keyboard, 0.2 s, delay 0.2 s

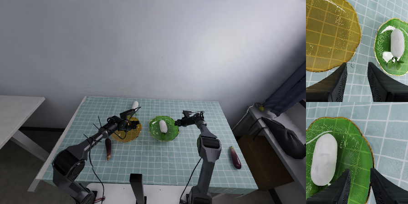R 230 854 599, -43 83 36, 90 37 22, 31. L -113 745 491, 24 86 45, 92 -35 18, 32. Camera 927, 2 71 70, 100 -3 0

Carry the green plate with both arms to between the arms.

R> d6 f1 w3 j1 x1 L> d28 f28 w12 k4 q1 l1 x1
